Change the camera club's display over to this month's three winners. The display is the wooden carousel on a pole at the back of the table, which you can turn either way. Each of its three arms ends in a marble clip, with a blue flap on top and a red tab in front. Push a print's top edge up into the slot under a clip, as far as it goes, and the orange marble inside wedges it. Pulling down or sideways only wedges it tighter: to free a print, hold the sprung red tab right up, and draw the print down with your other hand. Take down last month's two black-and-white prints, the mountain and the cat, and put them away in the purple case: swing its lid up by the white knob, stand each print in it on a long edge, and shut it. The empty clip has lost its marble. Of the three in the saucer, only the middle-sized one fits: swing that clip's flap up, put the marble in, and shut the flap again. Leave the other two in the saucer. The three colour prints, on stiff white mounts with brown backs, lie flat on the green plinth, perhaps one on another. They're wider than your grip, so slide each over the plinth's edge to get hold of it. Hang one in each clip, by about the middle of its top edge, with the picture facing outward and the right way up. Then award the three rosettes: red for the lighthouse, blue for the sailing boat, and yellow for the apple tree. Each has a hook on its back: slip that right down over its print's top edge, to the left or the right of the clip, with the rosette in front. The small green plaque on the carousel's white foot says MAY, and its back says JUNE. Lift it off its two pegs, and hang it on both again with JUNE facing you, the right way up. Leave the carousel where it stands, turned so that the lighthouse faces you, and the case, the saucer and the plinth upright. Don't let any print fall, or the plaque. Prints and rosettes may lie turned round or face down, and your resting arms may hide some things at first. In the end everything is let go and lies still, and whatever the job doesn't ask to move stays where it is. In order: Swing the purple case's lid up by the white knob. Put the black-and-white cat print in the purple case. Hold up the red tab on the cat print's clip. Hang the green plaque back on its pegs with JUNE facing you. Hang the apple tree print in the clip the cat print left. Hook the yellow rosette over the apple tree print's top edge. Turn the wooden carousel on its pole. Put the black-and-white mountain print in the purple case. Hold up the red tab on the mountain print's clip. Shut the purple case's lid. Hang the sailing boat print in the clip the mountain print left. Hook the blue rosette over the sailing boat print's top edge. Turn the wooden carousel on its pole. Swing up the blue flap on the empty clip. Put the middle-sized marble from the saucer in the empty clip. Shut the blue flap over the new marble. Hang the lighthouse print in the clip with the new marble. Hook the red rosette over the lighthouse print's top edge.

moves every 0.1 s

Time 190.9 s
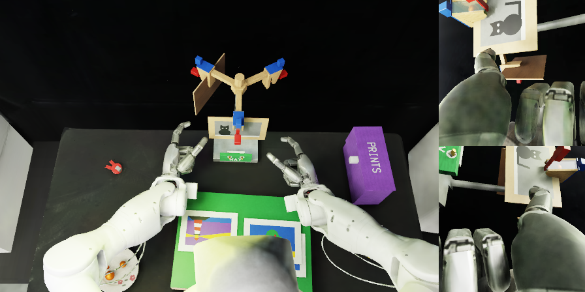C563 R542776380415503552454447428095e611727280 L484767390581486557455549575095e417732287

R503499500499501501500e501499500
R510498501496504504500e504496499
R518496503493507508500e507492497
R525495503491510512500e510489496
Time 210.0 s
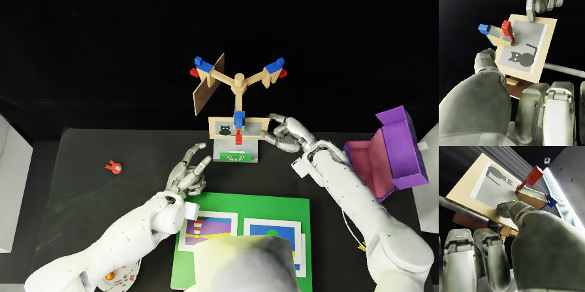C563 R530757390402515508490487401002e599729289 L492766372587472541489570571095e409736275

hold
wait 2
L513491493500505497500e501502499
L542468475500518491500e503508496
L557451460501527489500e505511494
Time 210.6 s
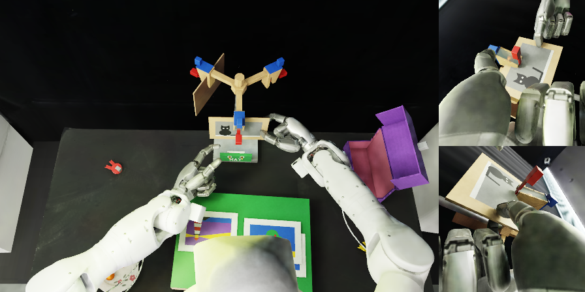C563 R530757390402515508490487401002e599729289 L504756364590465524508570571095e409737274

L541460466502521493500e504509495
L516484485501508497500e502504498
L503498497
hold
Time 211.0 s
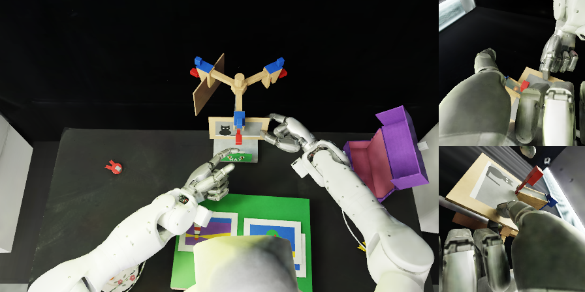C563 R530757390402515508490487401002e599729289 L511749358591461513520568570095e410739273

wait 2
L500498505500501498500
L500496510500501497500
L501495510500501497500
L501497509500501497500
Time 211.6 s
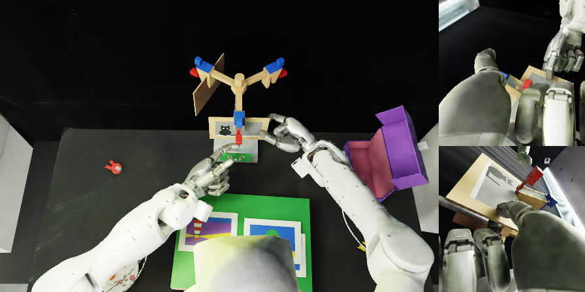C563 R530757390402515508490487401002e599729289 L511748362590457512523568570095e412740275

L500497508500501497500
L500497506
L500493502500501498500
L500488500
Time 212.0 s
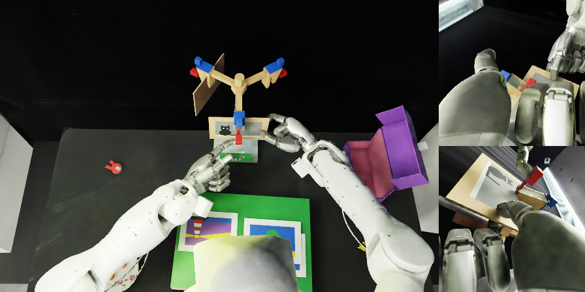C563 R530757390402515508490487401002e599729289 L511746364588454511526567569095e414740276

L499486500501502499500
L498486501
L498486500500501498500
L499491500
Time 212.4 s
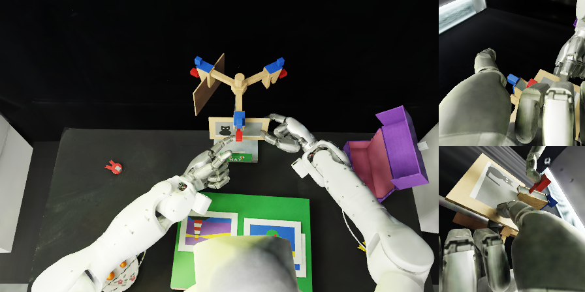C563 R530757390402516508490487401002e599729289 L510741364588453509529566569095e412739277

L500495500
R499498501
R499498500
hold
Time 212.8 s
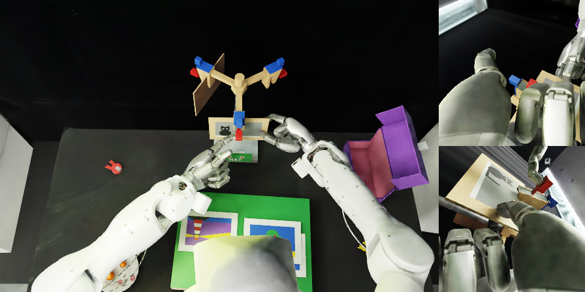C563 R530757390402516508490487401002e599729289 L511740364587452508530566569095e412738277

hold
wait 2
R500506500
R500512500
R499515500
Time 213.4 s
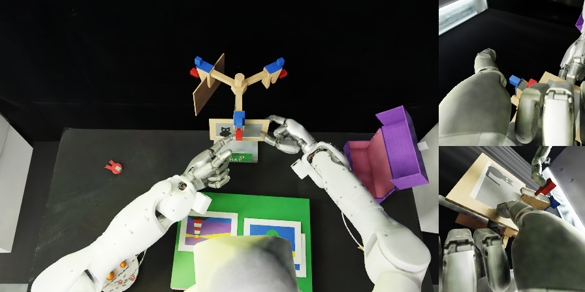C563 R531760390402515508490487401002e597730289 L510740364587452508530566569095e412738277

R499514500
R499511500
R499510499 L499506499501501501500
R499511499 L499511499502502501500
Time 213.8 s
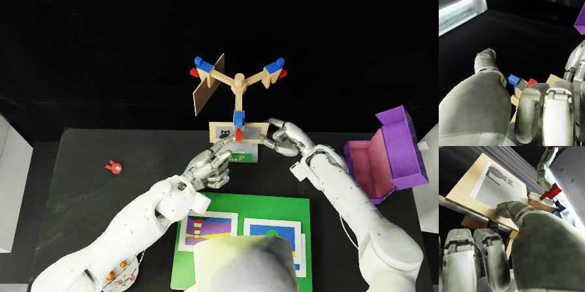C563 R531765390402515508490487401002e595732290 L510741364588453507530565570095e412739277

R500512500 L500511499502502501500
R499511500 L500510498
R499509499e493509498 L500509498501501501500
R499508499e493509498 L500509498502501502500
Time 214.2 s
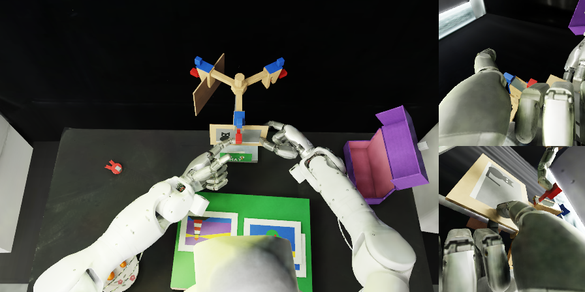C563 R531769390402516509489487401002e592735290 L510745363589454504530564571095e413739277

R499507500 L501506498
R499503499 L501504497501501501500
R499501499 L500504495
L500503494501501502500
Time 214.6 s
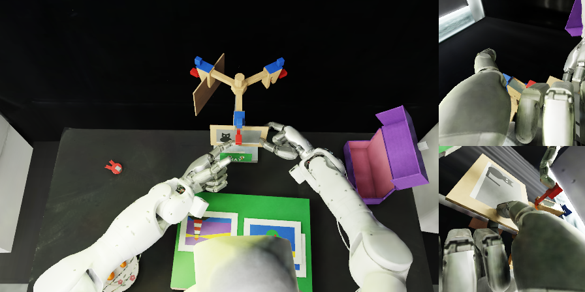C563 R531770390402515509489487401002e590736290 L510747362589455502530564571095e413739276

R498501499 L500503495
R498501499 L500503496501500501500
L500503496501500501500
L500503497501500502500
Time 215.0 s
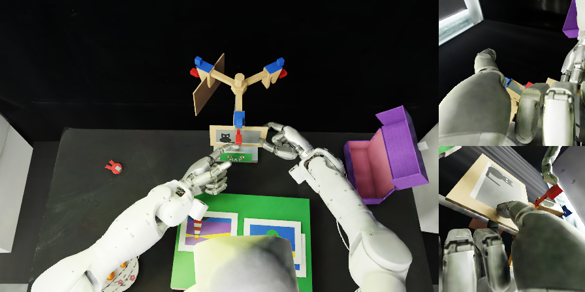C563 R531770390402515509489487401002e590736290 L510748360590457501529563572095e412739276

L500503497
Re498506497 L500502497501501501500
Re498506497 L500502497
L500502497
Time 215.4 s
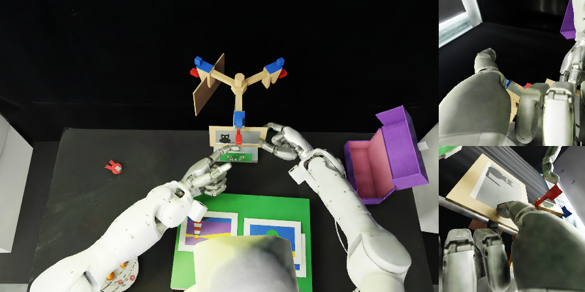C563 R530770390402515508490487401002e590737289 L510748359591458500529563572095e411739275

L500502497501500501500
L500502497
R501501500 L500502497501500502500
L500503497
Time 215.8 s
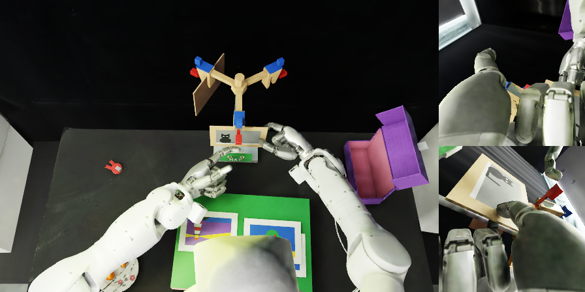C563 R531770390402515508489487401002e590737289 L510749357592460499528562573095e411738275

L500503497
L500502497501501501500
L500501498
hold
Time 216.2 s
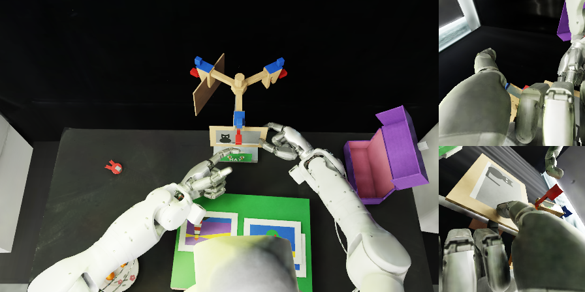C563 R530770390402515508490487401002e590738288 L510749357592461498528562574095e410738275

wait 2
R500502499e501502498
R502507496501504500500e505509491
R507510493502508501500e510518481
R517511492504512501500e512523473
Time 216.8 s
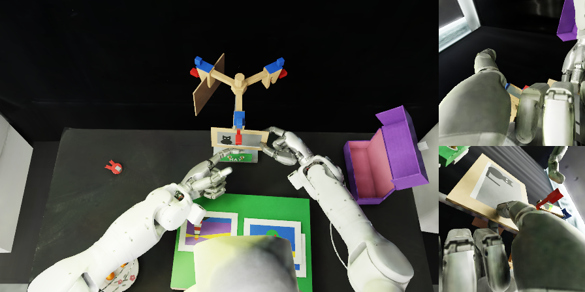C563 R532773388402514517482489402002e592742283 L510749357592461498528562574095e410738275

R528506493506516500500e514524467
R539500494507518498500e515523463
R548496495507519497500e515519463
R550491495507518497500e513514466
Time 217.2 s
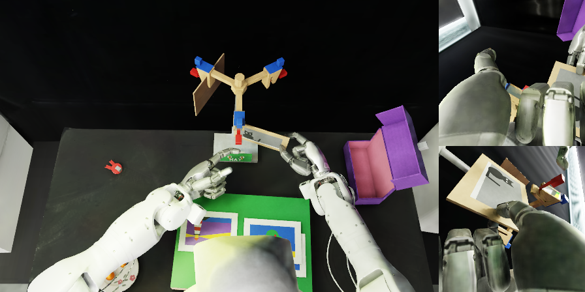C563 R550772385411514544456500410002e598751269 L510749357592461498528562574095e410738275

R543491494507515496500e510509473
R527493496504509497500e506505484
R510498499501503499500e502501494
R502500500
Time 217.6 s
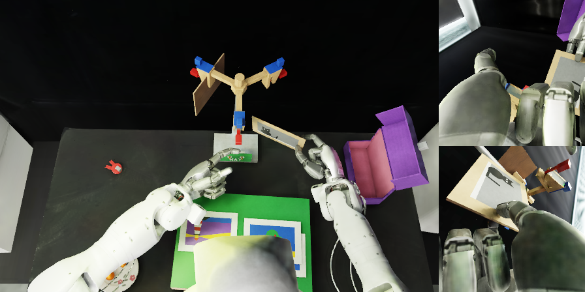C563 R559770384417514554446506416002e600754262 L510749357592461498528562574095e410738275

hold
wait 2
R503500500500504500500e498503496
R512502499500512502500e493511486
R527506494498523505500e486519473
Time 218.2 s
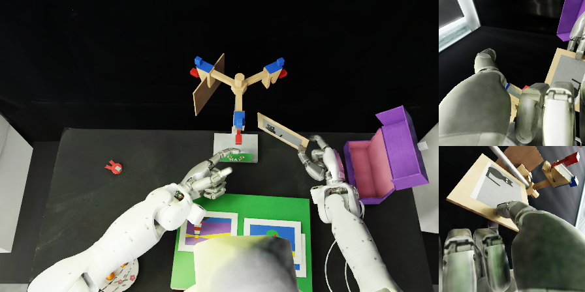C563 R564771384425513565435505424002e598757257 L510749357592461498528562574095e410738275

R550509486497533507500e481523460
R574510472497540509500e477522452
R590511455496544509500e477518448
R593511442496542508500e479511450
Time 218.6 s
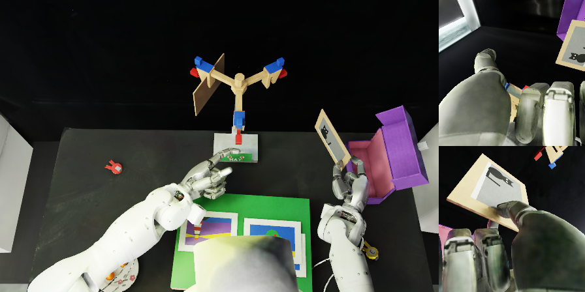C563 R598774368475510596403492476002e589765238 L510749357592461498528562574095e410738275

R579508442498534506500e482506459
R548506460499521504500e489502475
R517503484499508502500e496500491
R503500497
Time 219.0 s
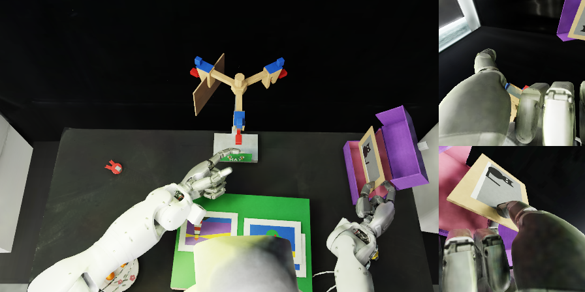C563 R615776355500511599401487502002e585766228 L510749357592461498528562574095e410738275

hold
hold
hold
R497502500499500497500
R494503500499500495500
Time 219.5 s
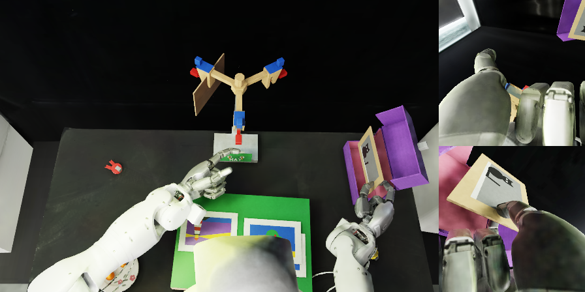C563 R614777355501512599401490502002e584766228 L510749357592461498528562574095e410738275

R497508500499500499500e481505501
R500512500500500502500e475507502
R501514500500500503500
R501512500500500503500
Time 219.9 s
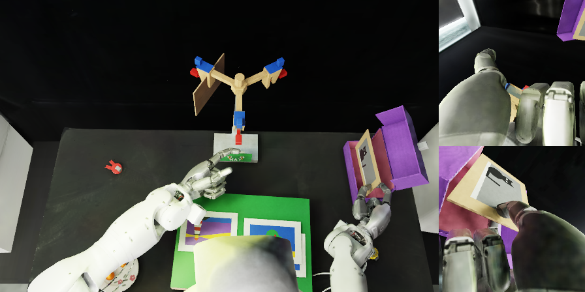C563 R614782355500513599401488502002e578768229 L510749357592461498528562574095e410738275

R500510500500500503500
R500510500e487502503
R500508500500500502500e487502503
R499507500
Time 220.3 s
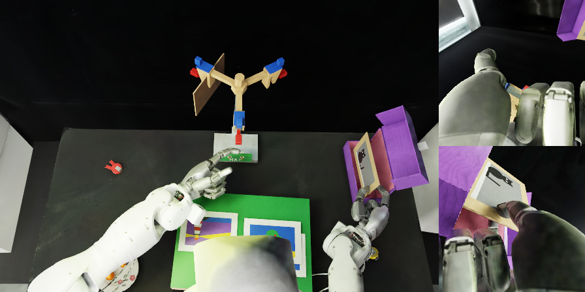C563 R614786355500513599401485502002e575769230 L510749357592461498528562574095e410738275

R501506500500500502500
R501506500
R500506501
R500506501500500502500
